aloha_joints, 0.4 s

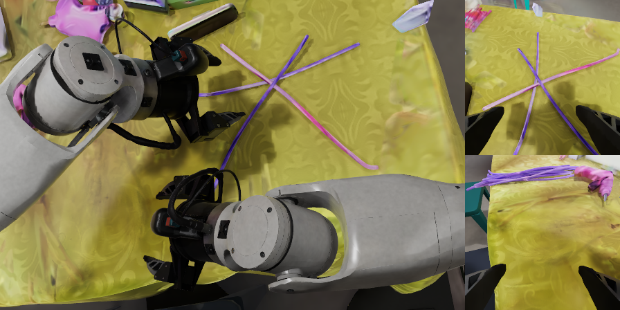R joints -45 -61 3 -117 57 40 -19, 268 160 62, 23 71 -67, 95 -31 0, 82. L joints 31 -42 -15 -94 -39 36 -38, 448 42 79, 15 -61 -78, -97 -24 0, 82. Camera 150 -24 847, 25 8 -96, -14 -98 -12
[0.534, -0.738, -0.257, -1.649, -0.679, 0.623, -0.661, 1.00, -0.787, -1.058, 0.053, -2.042, 0.994, 0.705, -0.338, 1.00]

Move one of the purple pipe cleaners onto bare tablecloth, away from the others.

[0.542, -0.752, -0.265, -1.673, -0.704, 0.708, -0.598, 0.52, -0.787, -1.062, 0.054, -2.043, 0.996, 0.716, -0.344, 0.52]
